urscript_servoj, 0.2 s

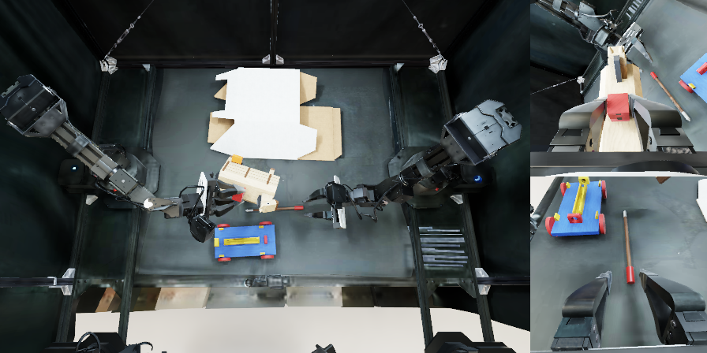R joints 27 7 62 33 -43 -12, -107 -99 46, -5 88 -48, 100 5 -1, 34. L joints -39 -16 45 84 44 -50, -109 91 211, 17 -90 -39, -57 23 -78, 22. Camera -315 26 1022, 30 0 -95, 0 -100 0
servoj([0.4659, 0.1141, 1.0783, 0.5694, -0.7584, -0.2129]) # right
rq_move(117) # right
servoj([-0.6815, -0.2745, 0.7789, 1.4727, 0.7761, -0.8731]) # left
rq_move(165) # left

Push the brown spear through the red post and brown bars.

servoj([0.4624, 0.1211, 1.0842, 0.5736, -0.7666, -0.2154]) # right
rq_move(116) # right
servoj([-0.7431, -0.2219, 0.6712, 1.3293, 0.8002, -1.0044]) # left
rq_move(255) # left
